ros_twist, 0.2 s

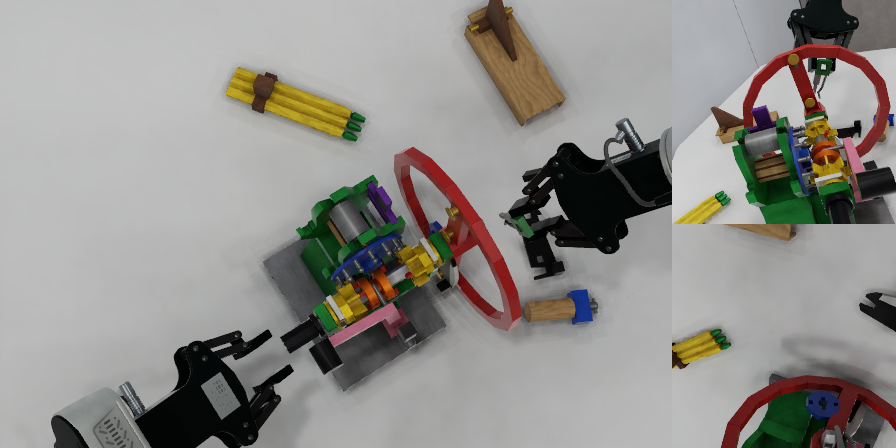R 373 -119 143, 0 66 -75, -78 -48 -41, 17. L 284 110 117, 50 -72 -48, -86 -43 -26, 26. Camera 165 64 935, 27 -3 -96, -11 -99 0

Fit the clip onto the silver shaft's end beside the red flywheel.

right_twist: {linear: {x: -0.025, y: 0.074, z: 0.043}, angular: {x: 0.09, y: 0.54, z: -0.31}}
right_gripper: {position: 0.000}
left_twist: {linear: {x: 0.000, y: 0.000, z: 0.000}, angular: {x: 0.00, y: 0.00, z: 0.00}}
left_gripper: {position: 0.026}
